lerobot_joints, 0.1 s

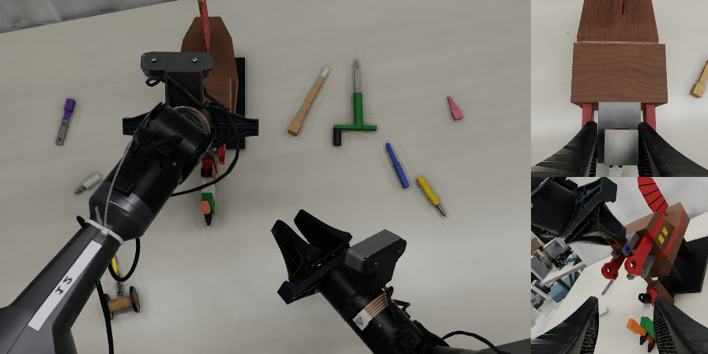R joints 65 89 -19 39 -61 21, 255 -42 192, 85 51 -15, 34 -74 -58, 36. L joints -35 109 -91 17 50 -35, 418 62 190, 51 -7 -86, -14 -99 0, 27. Camera 76 18 904, 33 -4 -94, -13 -99 0
{"right_j1.pos": 65.2, "right_j2.pos": 89.1, "right_j3.pos": -18.7, "right_j4.pos": 38.6, "right_j5.pos": -60.9, "right_j6.pos": 21.0, "right_grip.pos": 37, "left_j1.pos": -35.4, "left_j2.pos": 108.8, "left_j3.pos": -90.9, "left_j4.pos": 17.0, "left_j5.pos": 50.4, "left_j6.pos": -34.9, "left_grip.pos": 27}

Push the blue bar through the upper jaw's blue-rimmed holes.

{"right_j1.pos": 51.8, "right_j2.pos": 85.2, "right_j3.pos": -18.9, "right_j4.pos": 29.9, "right_j5.pos": -49.2, "right_j6.pos": 12.9, "right_grip.pos": 29, "left_j1.pos": -35.7, "left_j2.pos": 104.4, "left_j3.pos": -90.2, "left_j4.pos": 15.0, "left_j5.pos": 54.9, "left_j6.pos": -30.5, "left_grip.pos": 26}
